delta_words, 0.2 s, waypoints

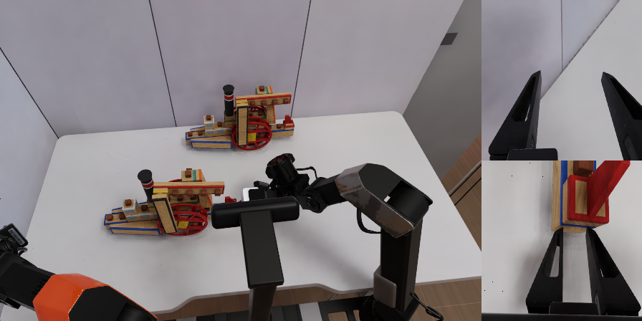R 2 788 463, -77 62 13, -10 -33 94, 19. L -508 630 300, -58 53 61, 73 1 69, 51. Camera 830, 0 78 62, 100 0 0

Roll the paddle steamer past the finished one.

R left 21 down 4 cw 1 tipright 1 close 1 L right 0 close 1
